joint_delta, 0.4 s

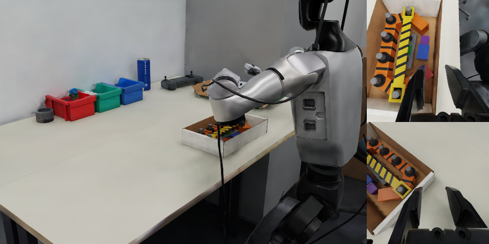R joints -27 -79 26 -21 70 36 9, 308 -159 86, 57 49 -66, 65 -76 0, 37. L joints -42 70 -40 -37 -45 44 -40, 207 51 83, 2 -68 -73, -100 -5 1, 29. Camera -319 966 478, 58 -73 -35, -78 -62 0

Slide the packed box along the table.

R547483457494561481425502 L464457468489515543510499
